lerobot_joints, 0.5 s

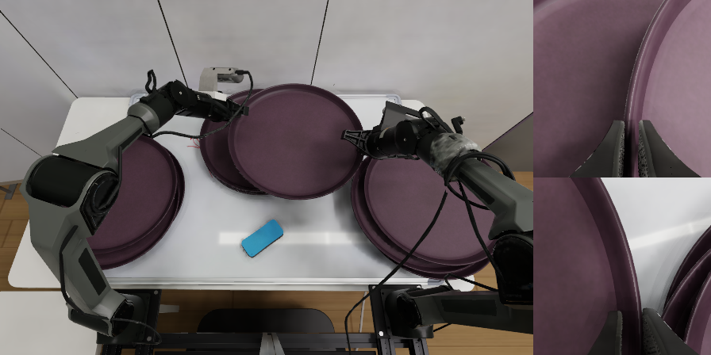R joints 9 90 -56 1 33 24, 363 -251 144, 42 8 -90, -23 -95 -20, 10. L joints -18 116 -85 -38 32 25, 478 72 144, 43 -50 -76, -37 -86 36, 6. Camera -1 -2 761, 42 -1 -91, -2 -100 0
{"right_j1.pos": 9.2, "right_j2.pos": 90.0, "right_j3.pos": -55.5, "right_j4.pos": 0.7, "right_j5.pos": 33.5, "right_j6.pos": 24.0, "right_grip.pos": 10, "left_j1.pos": -17.7, "left_j2.pos": 116.5, "left_j3.pos": -85.5, "left_j4.pos": -38.1, "left_j5.pos": 32.0, "left_j6.pos": 24.6, "left_grip.pos": 6}

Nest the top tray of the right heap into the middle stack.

{"right_j1.pos": 23.4, "right_j2.pos": 105.2, "right_j3.pos": -71.6, "right_j4.pos": -13.3, "right_j5.pos": 34.4, "right_j6.pos": 49.9, "right_grip.pos": 0, "left_j1.pos": -3.4, "left_j2.pos": 125.0, "left_j3.pos": -97.1, "left_j4.pos": -44.7, "left_j5.pos": 43.3, "left_j6.pos": 39.8, "left_grip.pos": 0}
